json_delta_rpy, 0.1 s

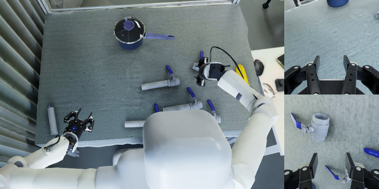R 514 -250 94, 41 11 -90, -90 17 -39, 52. L 344 322 80, 80 -26 -54, -41 -90 -17, 54. Camera -6 54 1277, 33 -1 -94, -7 -100 -1

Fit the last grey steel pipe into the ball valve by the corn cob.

{"right": {"position": {"x": 2.3, "y": -3.2, "z": -1.2}, "rotation": {"roll": -0.4, "pitch": -0.3, "yaw": -0.9}, "grip": 0.60}, "left": {"position": {"x": -2.8, "y": 14.6, "z": -0.1}, "rotation": {"roll": -0.5, "pitch": -0.1, "yaw": 2.1}}}
